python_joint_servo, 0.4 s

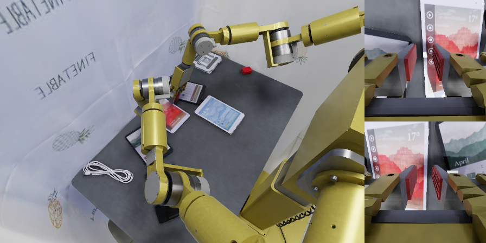R joints -37 102 -147 48 40 -74 -128, 608 -78 40, 15 26 -95, -4 -96 -27, 24. L joints -142 -104 146 -48 -37 71 -44, 617 64 39, 19 -27 -94, -10 -96 26, 24. Camera 187 444 876, 32 -44 -84, -82 -58 0
right.servo_j([-0.650, 1.786, -2.563, 0.842, 0.692, -1.283, -2.234])
right.gripper.move(0.024)
left.servo_j([-2.480, -1.807, 2.557, -0.829, -0.654, 1.242, -0.770])
left.gripper.move(0.024)

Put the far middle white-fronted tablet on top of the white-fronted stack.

right.servo_j([-0.652, 1.792, -2.564, 0.830, 0.690, -1.276, -2.237])
left.servo_j([-2.484, -1.819, 2.557, -0.806, -0.655, 1.237, -0.766])
left.gripper.move(0.023)
